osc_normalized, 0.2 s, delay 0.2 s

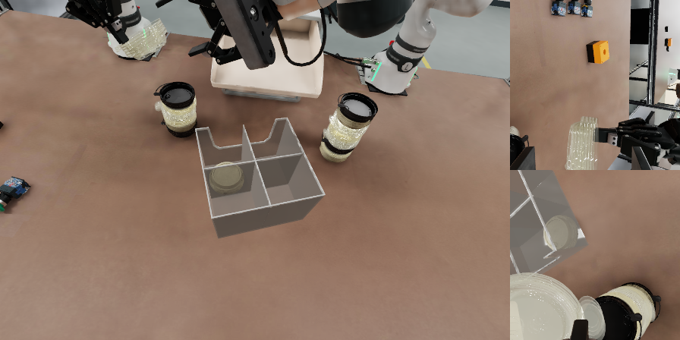R 451 -286 301, 11 48 -87, -11 -86 -49, 1. L 531 -138 371, -17 -85 -50, -3 -50 87, 76. Camera 932 5 567, -59 2 -81, -9 99 9

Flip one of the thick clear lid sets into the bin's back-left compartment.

[0.025, -0.011, 0.027, 0.068, 0.003, -0.008, 0.99, -0.036, -0.131, -0.041, -0.010, -0.003, -0.003, -0.71]
